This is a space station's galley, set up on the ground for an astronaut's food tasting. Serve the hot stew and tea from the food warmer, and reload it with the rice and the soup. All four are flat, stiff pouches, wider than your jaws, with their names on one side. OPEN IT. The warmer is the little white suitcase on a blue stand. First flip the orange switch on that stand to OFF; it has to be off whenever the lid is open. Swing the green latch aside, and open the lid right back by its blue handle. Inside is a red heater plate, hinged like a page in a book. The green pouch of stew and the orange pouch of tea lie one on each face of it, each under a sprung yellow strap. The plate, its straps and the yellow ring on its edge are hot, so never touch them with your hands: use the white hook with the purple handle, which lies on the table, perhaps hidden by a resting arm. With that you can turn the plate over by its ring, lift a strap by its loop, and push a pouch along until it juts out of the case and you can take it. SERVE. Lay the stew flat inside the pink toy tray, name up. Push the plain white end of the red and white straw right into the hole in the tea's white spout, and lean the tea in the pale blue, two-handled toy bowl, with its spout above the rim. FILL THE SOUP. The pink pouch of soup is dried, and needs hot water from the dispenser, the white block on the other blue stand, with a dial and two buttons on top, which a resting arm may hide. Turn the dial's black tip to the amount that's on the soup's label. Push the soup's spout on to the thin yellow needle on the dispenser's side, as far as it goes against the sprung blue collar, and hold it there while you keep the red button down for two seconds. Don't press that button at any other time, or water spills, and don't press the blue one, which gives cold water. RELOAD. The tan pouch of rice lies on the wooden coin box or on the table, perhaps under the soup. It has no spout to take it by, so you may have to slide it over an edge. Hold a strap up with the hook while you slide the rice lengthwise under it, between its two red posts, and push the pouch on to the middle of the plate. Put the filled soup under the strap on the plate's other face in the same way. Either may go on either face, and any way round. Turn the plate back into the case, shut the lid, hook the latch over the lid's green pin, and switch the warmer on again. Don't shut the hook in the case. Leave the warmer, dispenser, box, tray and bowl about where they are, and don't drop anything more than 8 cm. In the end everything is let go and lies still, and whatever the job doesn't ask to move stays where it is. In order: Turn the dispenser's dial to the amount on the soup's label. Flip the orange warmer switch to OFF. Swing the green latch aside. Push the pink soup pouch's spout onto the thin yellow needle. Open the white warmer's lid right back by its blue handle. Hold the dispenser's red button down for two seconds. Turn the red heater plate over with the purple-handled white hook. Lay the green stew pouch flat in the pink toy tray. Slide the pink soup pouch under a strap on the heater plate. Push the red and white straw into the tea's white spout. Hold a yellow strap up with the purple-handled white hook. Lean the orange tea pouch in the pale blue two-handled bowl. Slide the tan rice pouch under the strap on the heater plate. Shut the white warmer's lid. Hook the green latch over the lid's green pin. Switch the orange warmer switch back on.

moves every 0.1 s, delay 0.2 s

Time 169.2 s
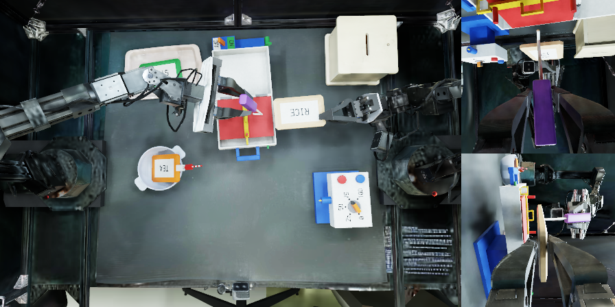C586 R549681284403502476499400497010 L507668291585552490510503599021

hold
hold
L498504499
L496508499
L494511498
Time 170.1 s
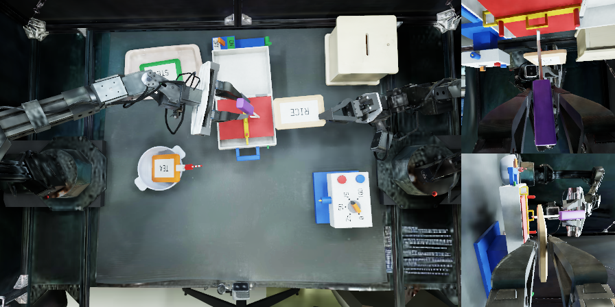C586 R549681284403502475499400498010 L505672290585552490511502599021

L498502503
L499501503
L499501503
L499501503
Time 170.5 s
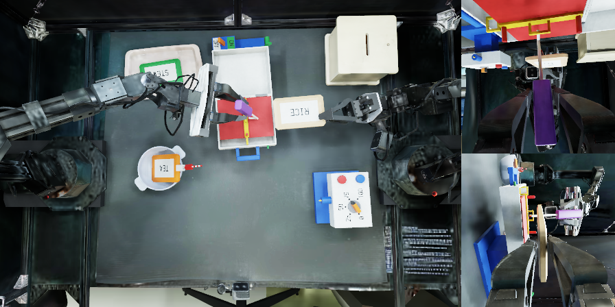C586 R549681284403502475499400498010 L504673290585552490511503599021

L499501503
L499501503
L499501502
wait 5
L499502501499499501490
L499503501
L499503501
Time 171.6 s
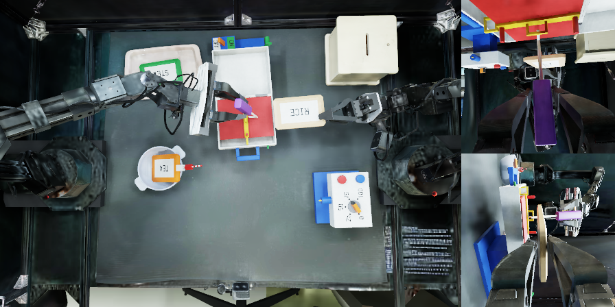C586 R549681284403502475499400498010 L504673291585552490510503599021

L499503501
L497503500
L496502499
L495501499
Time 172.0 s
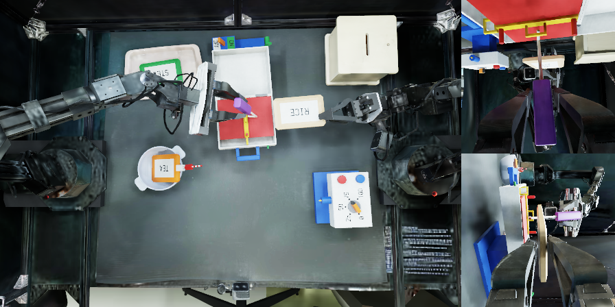C586 R549681284403502475499400498010 L504674291585553490509503600021

L493499500
R496503499 L492499499
R491506500 L491500499
R487510500500501499492 L492501499
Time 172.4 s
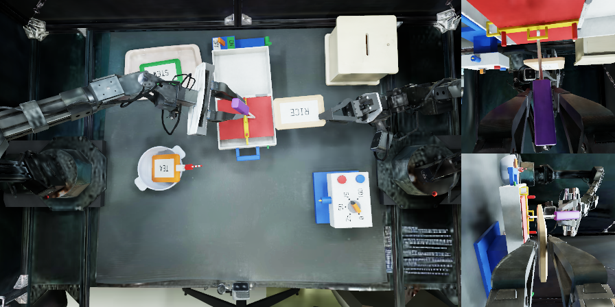C586 R549681284403502475499400498010 L502674291585553490509504600021

R485511501 L493500499
R484511501 L495500500
R485509501500501499492 L497500499
R487508501 L498497500
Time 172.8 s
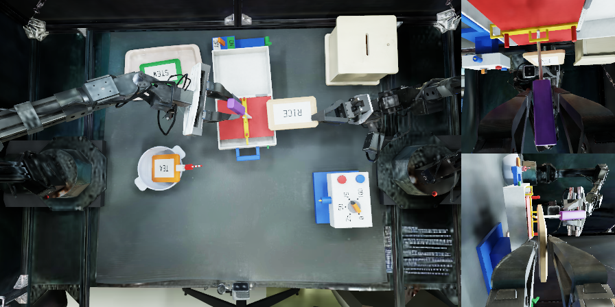C586 R544684283403502476498400499010 L500674291585553490509504600021

R488507501 L498494499
R493504501 L499489499
R497501500 L500484500
L501481501
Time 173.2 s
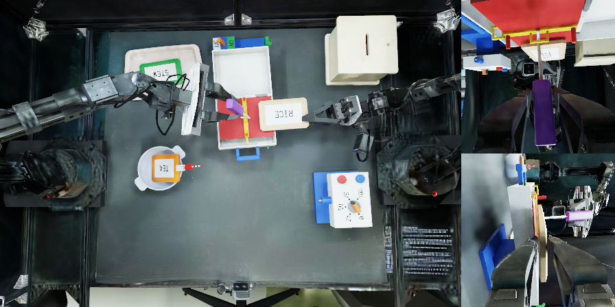C586 R540687283403503476497400500009 L499674290584554490509504599021

L502480501
L502483500
L502486501
L502488501
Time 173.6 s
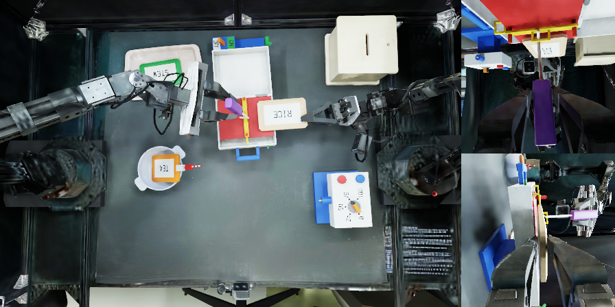C586 R539687284403503477497400500009 L499672290583554490509505599021

L502489501
L503489501
L502490501
L502491501
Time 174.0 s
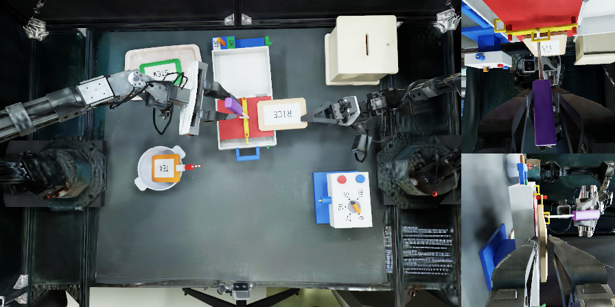C586 R539687284403503477497400499009 L499671290583554490509504599021

L502493501
L502496501
L501498501
hold
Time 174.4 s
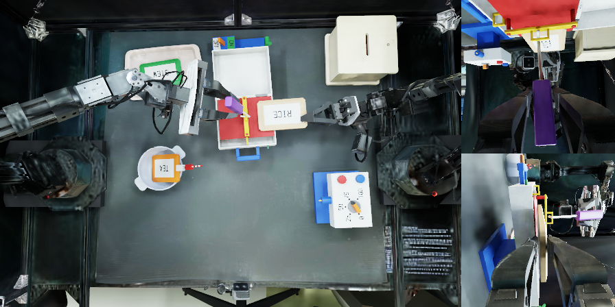C586 R539687284403503477497400499009 L499669290584553490509504599021

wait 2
R496500500
R493501500
R489502499
R486502500500500501492
R484503500
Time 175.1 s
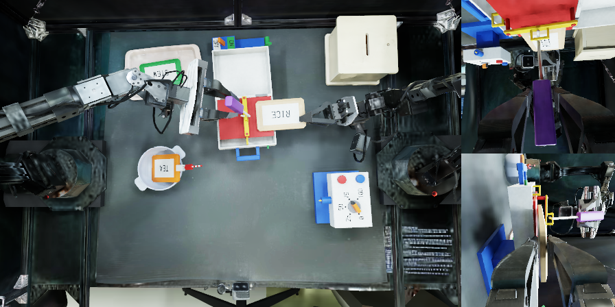C586 R538687283403503477497400498009 L499669290584553490509504600021

R483504500
R482503500
R482503501499500500492
R484503501
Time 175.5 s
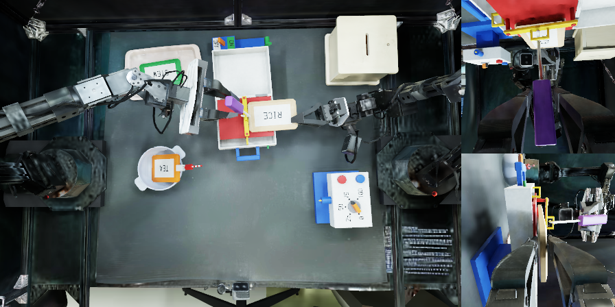C586 R532687283403502476498400497009 L499669290584553490509504600021

R486503502
R491503501
R495502501
R498503502
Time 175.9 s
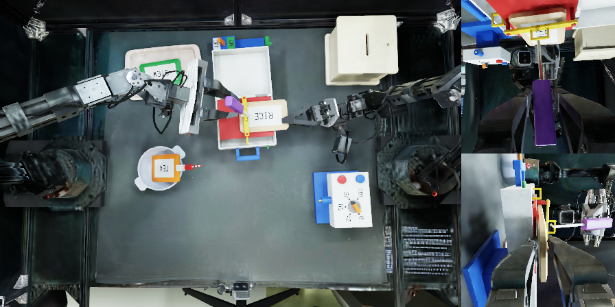C586 R527687282403502476499400497009 L499669290584553490509504600021

R499502502
R499503501
R499502501
R499502501
R500502501
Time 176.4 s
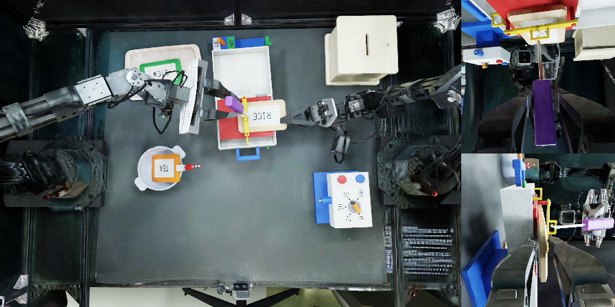C586 R527688283403502476499400497009 L499669290584553490509504600021

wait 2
R500502500 L501503500500501501490
R500503500 L501506500499501502490
R500502500 L502508500
L502510501
